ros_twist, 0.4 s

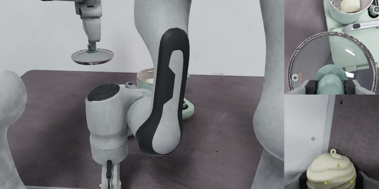R 108 59 14, 0 -2 -100, 99 15 0, 53. L 509 191 271, 0 0 -100, -93 -37 0, 33. Camera -335 -46 536, 87 6 -48, 6 -100 0

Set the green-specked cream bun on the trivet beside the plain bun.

right_twist: {linear: {x: 0.016, y: -0.005, z: 0.053}, angular: {x: 0.00, y: -0.01, z: 0.00}}
right_gripper: {position: 0.054}
left_twist: {linear: {x: 0.000, y: 0.000, z: 0.000}, angular: {x: 0.00, y: 0.00, z: 0.00}}
left_gripper: {position: 0.014}
